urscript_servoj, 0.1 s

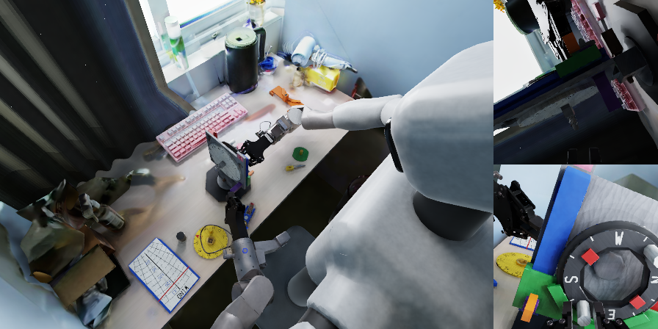R joints 44 36 -77 -55 55 -54 61, 415 -36 97, -3 100 1, 94 2 34, 20. L joints -30 61 101 -122 72 56 8, 338 81 126, 87 -49 -9, 14 42 -90, 11. Camera 91 256 798, 37 -36 -85, -69 -72 0
servoj([0.7680, 0.6299, -1.3500, -0.9514, 0.9630, -0.9478, 1.0634]) # right
rq_move(183) # right
servoj([-0.5304, 1.0721, 1.7621, -2.1372, 1.2597, 0.9788, 0.1327]) # left
rq_move(215) # left

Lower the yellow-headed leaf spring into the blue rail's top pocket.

servoj([0.7679, 0.6344, -1.3496, -0.9511, 0.9681, -0.9501, 1.0707]) # right
rq_move(185) # right
